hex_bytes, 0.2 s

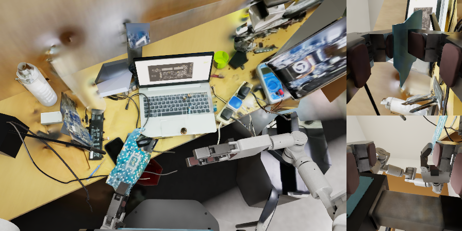R 70 1069 258, -96 -17 -23, -17 98 -5, 100. L -175 1142 184, 31 -26 92, 9 97 24, 14. Camera 1241, 0 93 37, 100 0 0

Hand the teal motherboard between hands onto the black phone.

8008008008008008000047A78717E27EF6FD849DE8
